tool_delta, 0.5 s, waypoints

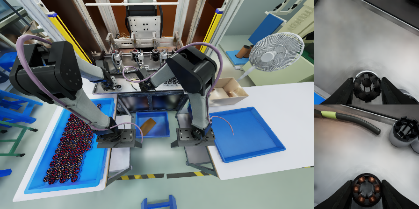R -90 540 459, -26 76 60, 92 0 40, 34. L -348 527 446, -31 84 45, 82 0 57, 32. Camera 565, 1 88 47, 100 -1 0

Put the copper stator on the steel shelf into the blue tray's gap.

R500500500501501499518 L499500500500500500512
